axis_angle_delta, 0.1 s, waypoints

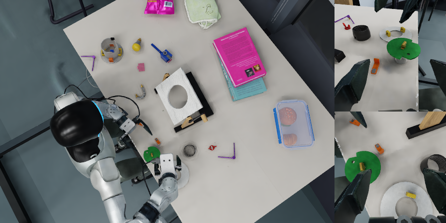R 203 -186 92, 33 63 -70, 88 -47 0, 69. L 155 -73 61, 25 -94 -25, -97 -26 1, 83. Camera 157 -260 1229, 12 20 -97, 85 -53 0

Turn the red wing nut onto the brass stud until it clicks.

right position: 0.7 -0.3 0.1; rotation: 0.02 0.03 -1.00 3.7; gripper: 6.8
left position: -1.0 -1.7 -0.5; rotation: 0.06 -0.19 -0.98 3.5
